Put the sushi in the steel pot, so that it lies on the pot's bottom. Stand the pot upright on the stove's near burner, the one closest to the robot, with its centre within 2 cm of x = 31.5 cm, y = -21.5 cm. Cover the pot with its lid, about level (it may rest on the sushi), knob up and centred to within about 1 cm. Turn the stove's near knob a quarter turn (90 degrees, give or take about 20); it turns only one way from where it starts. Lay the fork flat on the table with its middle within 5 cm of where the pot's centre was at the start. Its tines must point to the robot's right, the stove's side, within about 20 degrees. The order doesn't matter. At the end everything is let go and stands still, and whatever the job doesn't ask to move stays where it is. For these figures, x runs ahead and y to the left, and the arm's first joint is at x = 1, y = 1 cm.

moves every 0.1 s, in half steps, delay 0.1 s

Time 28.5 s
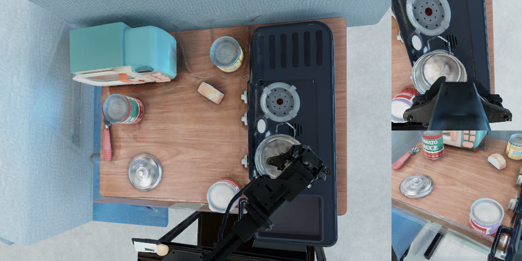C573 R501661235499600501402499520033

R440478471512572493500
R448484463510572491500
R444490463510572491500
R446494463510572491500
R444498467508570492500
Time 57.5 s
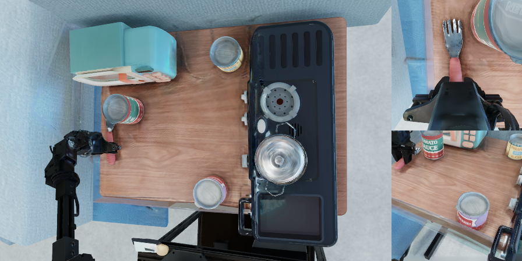C573 R391680240499600495400499494021

R503374510508502504490
R520380507506512504490
R535382508506524504490
R560422501504548504490
R584462497506568502490
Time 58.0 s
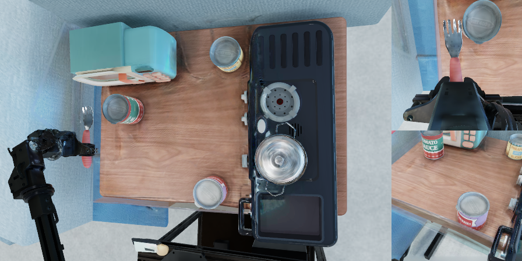C573 R396653242497600499401497511021

R594498495504576502490
R594522495504576502490
R594532495504576502490
R594534491504578502490
R594534489504580502490
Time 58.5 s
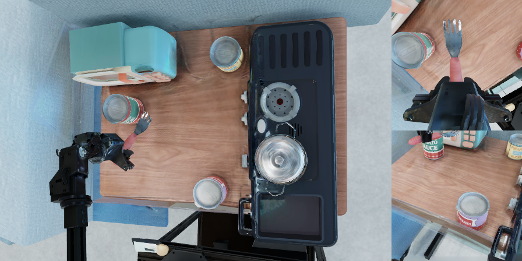C573 R418662240498600501431498573021

R594534489504580502490
R594542489502578502490
R592552489500578500490
R572560492500560500490
R554566491500540502490
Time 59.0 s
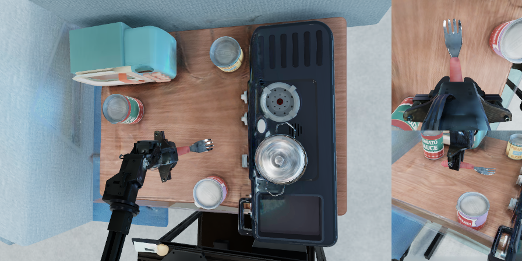C573 R438672239499600506486494599021

R528560490496518502490
R512546493496502500490
R502524498
R502510496
hold
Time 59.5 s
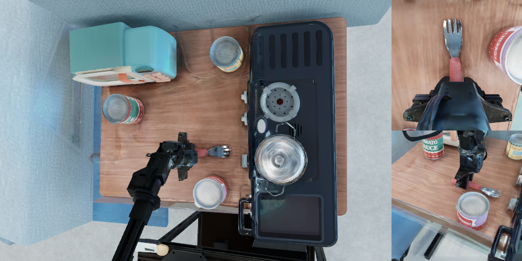C573 R443683238499600504498495600021

hold
R500506498
R502512500
R502514498
R500514498
R500510498498500500514
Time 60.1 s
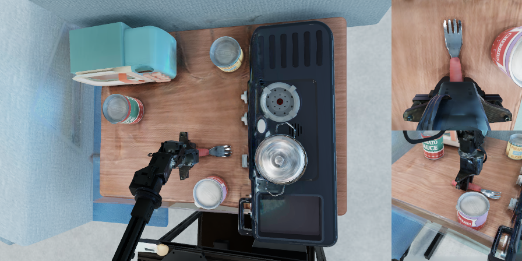C573 R443685239499600505497495600021

R502504498498500500513
R500502498500500500510
hold
hold
hold
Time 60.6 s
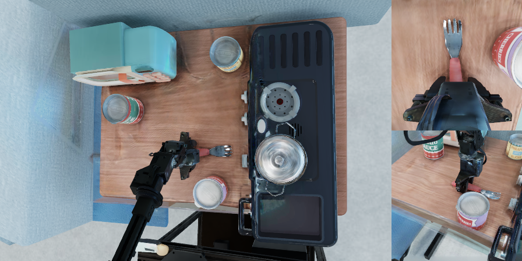C573 R443686239499600505497495600033

hold
R502476500
R504450502
R502418494
R502386492506500500500
R502384460508500500500
R502396428508498498500
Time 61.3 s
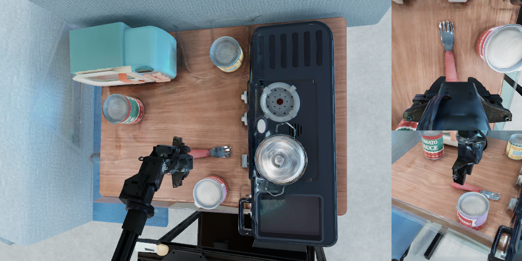C573 R443673234498600501497499600033

R502426436506500500500
R502456456
R503480476
R501488490
R502492496
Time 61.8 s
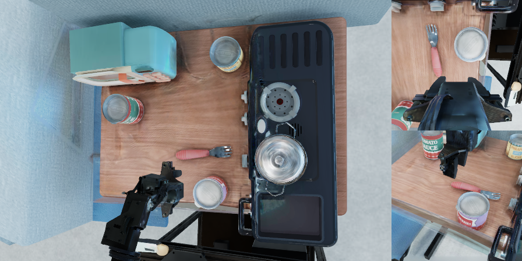C573 R443661224498600503498497600033

R502490496
R502492496
R502492496
R502492496
R502490496
R502492496
R502494498
R502494496
R502494498
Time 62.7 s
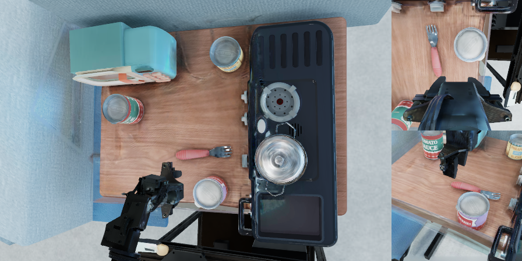C573 R443660224498600504498496600033

R502494498
R500494498
R500494498
R502494498
R502494498
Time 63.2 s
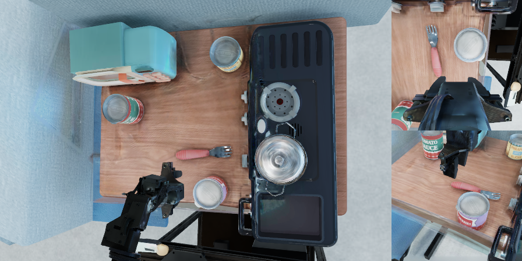C573 R443660224498600504498496600033

R500494498
R500494498
R502494498
R502494498
R500494498
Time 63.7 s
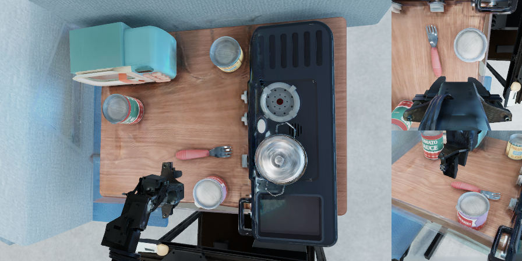C573 R443660224498600504498496600033

R500494498
R502494498
R502494498
R500494498
R500494498
R502494498
R502494498
done
